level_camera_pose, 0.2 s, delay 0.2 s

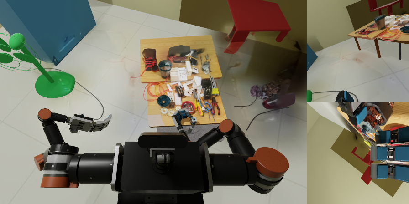R 260 1230 534, 90 -14 41, 41 3 -91, 20, tips -99 -64 137, -98 -109 134, -62 -109 119, -38 -126 117. L -470 1143 528, -2 35 94, 100 1 2, 145, tips -104 35 147, -157 205 127, -127 222 126, -95 235 127. Camera 1303, -2 87 49, 100 2 0
R565807384590486541541503409020t500500500i500500500m500500500r500500500 L383786382498535594600501502145t500500500i500500500m500500500r500500500

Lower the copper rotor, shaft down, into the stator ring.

R565809384590486541541503409019t499500500 L383786382498535594600501502144
